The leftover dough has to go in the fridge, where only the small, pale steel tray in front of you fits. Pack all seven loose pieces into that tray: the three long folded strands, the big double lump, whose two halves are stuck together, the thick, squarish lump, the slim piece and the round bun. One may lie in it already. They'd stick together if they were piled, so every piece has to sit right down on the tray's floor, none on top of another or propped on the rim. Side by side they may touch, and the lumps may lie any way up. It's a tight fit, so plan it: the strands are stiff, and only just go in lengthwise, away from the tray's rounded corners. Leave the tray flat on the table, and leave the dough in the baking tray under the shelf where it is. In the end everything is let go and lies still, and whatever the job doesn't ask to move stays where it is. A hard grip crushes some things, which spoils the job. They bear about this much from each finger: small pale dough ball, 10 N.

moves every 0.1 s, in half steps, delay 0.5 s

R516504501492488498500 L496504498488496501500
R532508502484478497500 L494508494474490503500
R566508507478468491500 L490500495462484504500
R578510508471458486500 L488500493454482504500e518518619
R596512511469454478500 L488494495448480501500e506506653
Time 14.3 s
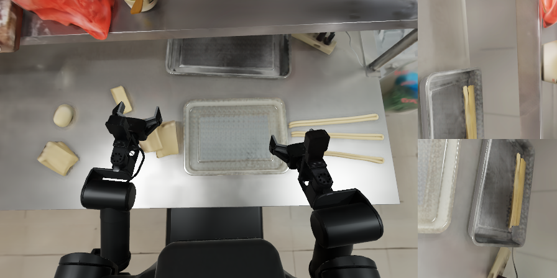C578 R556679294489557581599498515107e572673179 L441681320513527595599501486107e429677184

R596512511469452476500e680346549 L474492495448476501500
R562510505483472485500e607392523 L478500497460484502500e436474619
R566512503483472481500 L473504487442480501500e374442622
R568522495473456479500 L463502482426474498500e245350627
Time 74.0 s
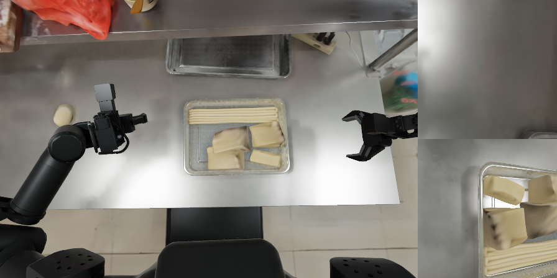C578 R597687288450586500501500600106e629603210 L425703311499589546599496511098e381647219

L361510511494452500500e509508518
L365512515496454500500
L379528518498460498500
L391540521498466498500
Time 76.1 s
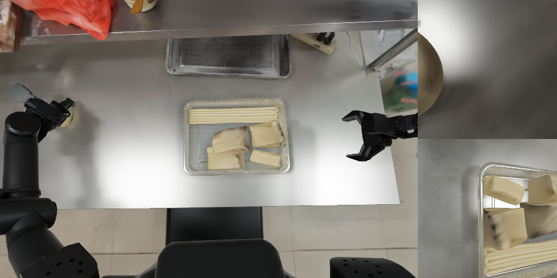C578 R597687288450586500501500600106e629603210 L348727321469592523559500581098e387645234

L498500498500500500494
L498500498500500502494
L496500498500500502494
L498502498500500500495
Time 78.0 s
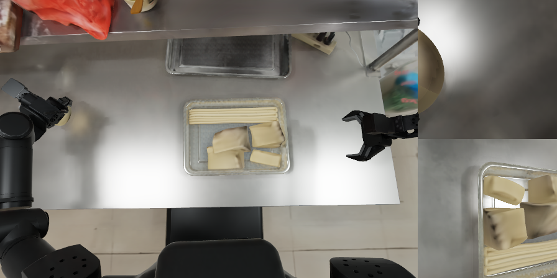C578 R597687288450586500501500600106e629603210 L356713319468592521557501582083e384645227

L653498484
L651498484502502500500
L643494483e473414593
L649494480500502502500e502416618
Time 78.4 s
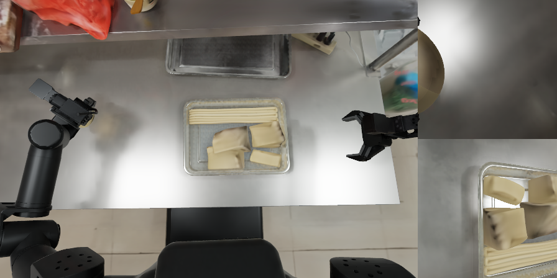C578 R597687288450586500501500600106e629603210 L379708315467592521556502583083e386652221

L657494478e533414642
L663492476e568412658
L667490476502502504500e602420659
L663488478502502506500e631434647
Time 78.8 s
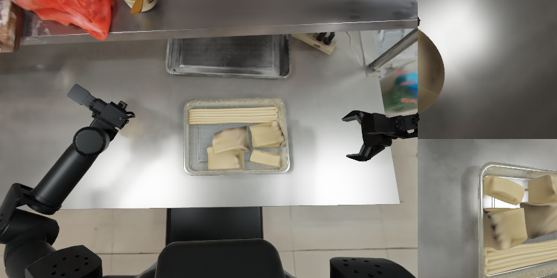C578 R597687288450586500501500600106e629603210 L411708312468593520553499585083e387649227

L651488486504504506500e643456611
L641494489
L629508487502500502500
L617520484e623512526
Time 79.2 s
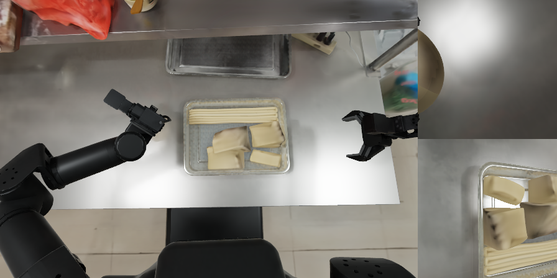C578 R597687288450586500501500600106e629603210 L439709307470594518551500586083e394638249

L577534492
L540544496
L512530497
L506508494e510496503
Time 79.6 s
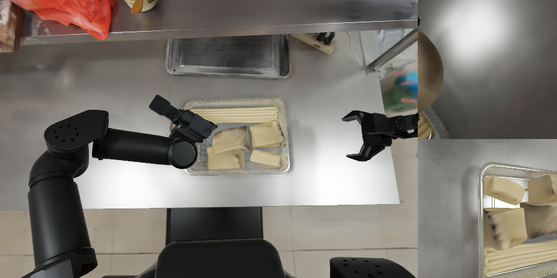C578 R597687288450586500501500600106e629603210 L466709303467593519551500586083e417631269

Le506488506
L504494502
L504496502
L504496502
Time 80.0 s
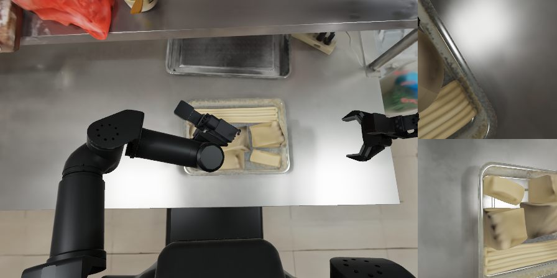C578 R597687288450586500501500600106e629603210 L483715302467592519550500587083e435635271

L504496500
hold
hold
hold
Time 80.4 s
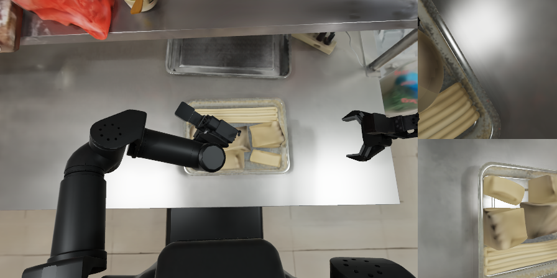C578 R597687288450586500501500600106e629603210 L483716301467592519550501587083e436635271

hold
L498526502502498500500
L498550502502496498500
L494554496
L498540494
L500522498500500500514e512500501
L500510498500500500514e512490507
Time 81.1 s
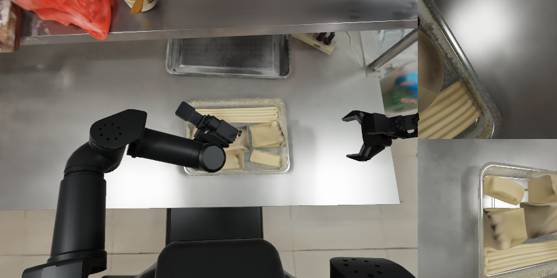C578 R597687288450586500501500600106e629603210 L484717301467592520550500586083e437635271

L498498502500500502510
hold
hold
hold
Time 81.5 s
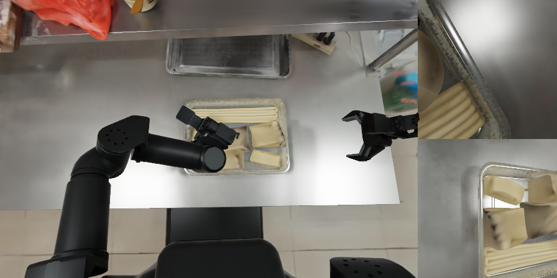C578 R597687288450586500501500600106e629603210 L483725301468593520549499587085e438640269

hold
L498476500
L500450500
L484434499502508500500
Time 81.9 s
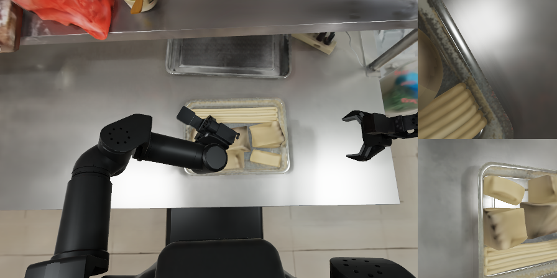C578 R597687288450586500501500600106e629603210 L483725301467592520549499587097e439638270

L466434494502516500500
L431438484502528500500
L407440475502538502500e390408500
L387448468502544504500e377400484
L385448468502548502500
L380454464502546502506
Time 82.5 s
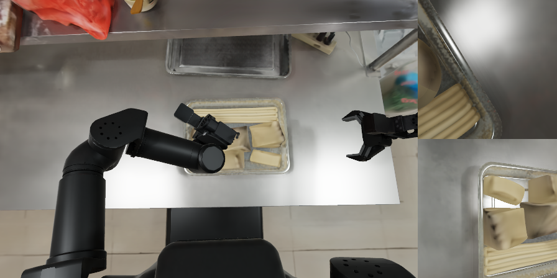C578 R597687288450586500501500600106e629603210 L481716300468592521552499585097e434631272

L380456464502544502506
L380458464502544504506
L378458466504544502500
L385460468502540502500e369500271
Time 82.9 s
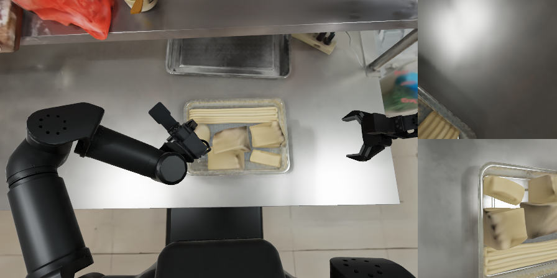C578 R597687288450586500501500600106e629603210 L463705295474592531575499566097e412614270

L393462471502534500500e411730161
L419466484506530498500e464744218
L416468490508528498500e504706272
L420476492508518502500e520642343
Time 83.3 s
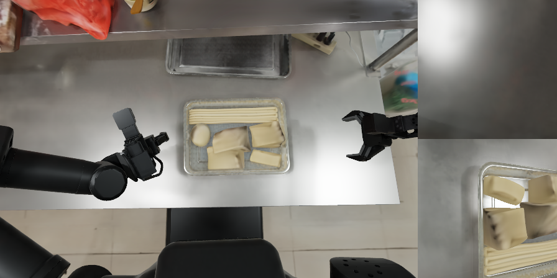C578 R597687288450586500501500600106e629603210 L439697288486591539594499535103e384599248

L434488493506506504500e521582405
L472494501
L498498502
L500500500
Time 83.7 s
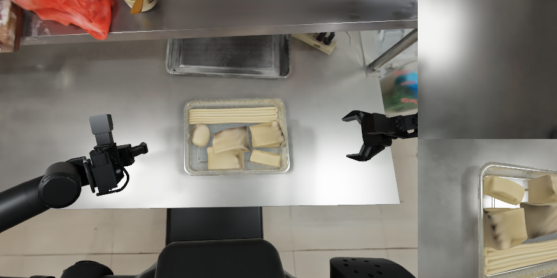C578 R597687288450586500501500600106e629603210 L427692283496591541599499513104e368611212

hold
hold
hold
hold
